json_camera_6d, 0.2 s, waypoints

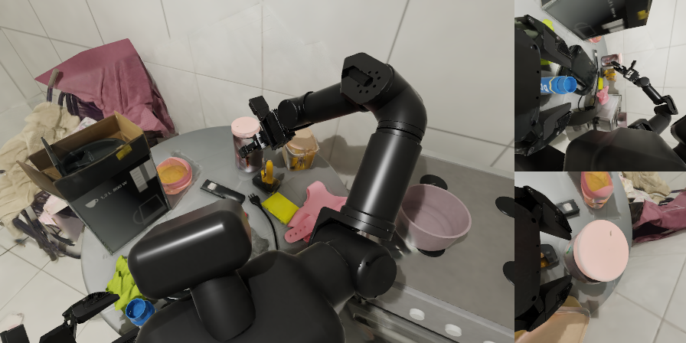R -11 -75 1036, -32 22 92, 85 -36 38, 82. L -270 300 607, 68 -28 68, 71 51 -49, 82. Camera 808, -1 -68 -73
{"right": {"position": [-0.011, -0.075, 1.036], "rotation": [-0.419, -0.905, 0.071, 0.850, -0.364, 0.381], "gripper": 0.082}, "left": {"position": [-0.270, 0.300, 0.607], "rotation": [0.210, -0.812, -0.545, 0.707, 0.511, -0.489], "gripper": 0.082}}

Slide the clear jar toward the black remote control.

{"right": {"position": [-0.012, -0.077, 1.043], "rotation": [-0.483, -0.874, 0.047, 0.806, -0.423, 0.414], "gripper": 0.082}, "left": {"position": [-0.270, 0.300, 0.607], "rotation": [0.209, -0.812, -0.545, 0.707, 0.511, -0.490], "gripper": 0.082}}
